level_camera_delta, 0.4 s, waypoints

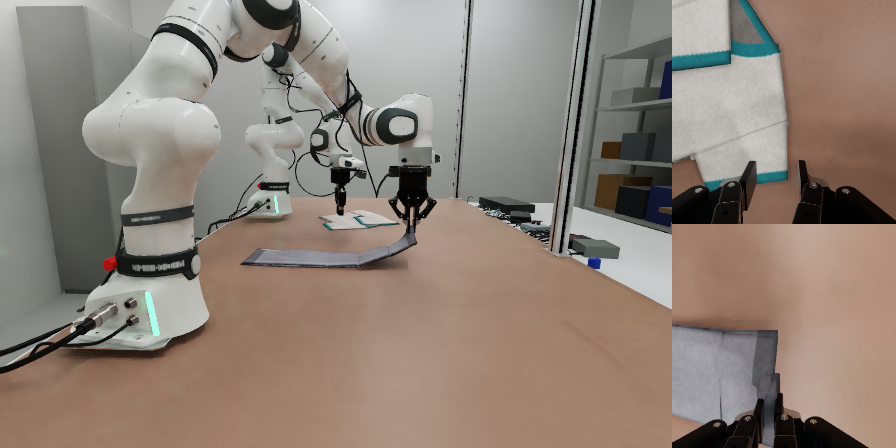R 210 235 1029, 1 100 2, 100 -1 -3, 12. L 16 268 1464, 0 100 0, 13 0 -99, 39. Camera 340, 0 21 98, 100 0 0

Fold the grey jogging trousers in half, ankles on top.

R520405417498522501488 L500500500500500500501
